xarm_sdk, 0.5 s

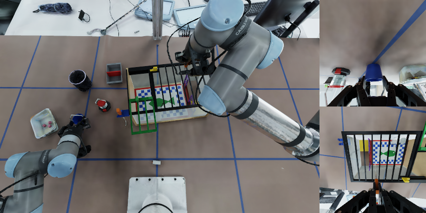R 576 -135 283, 31 4 -95, -12 99 0, 12. L 396 398 48, 72 26 -64, -34 94 0, 59. Camera 186 -8 796, 35 -2 -94, -1 -100 1
right.set_servo_cartesian([575.9, -135.4, 282.9, 179.9, 17.9, -173.1])
right.set_gripper_position(118)
left.set_servo_cartesian([395.9, 398.3, 48.4, 179.7, 49.9, -160.1])
left.set_gripper_position(576)

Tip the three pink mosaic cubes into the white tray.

right.set_servo_cartesian([576.0, -135.3, 282.8, 179.9, 17.9, -173.1])
right.set_gripper_position(0)
left.set_servo_cartesian([396.3, 398.2, 47.6, 179.7, 49.8, -160.1])
left.set_gripper_position(734)
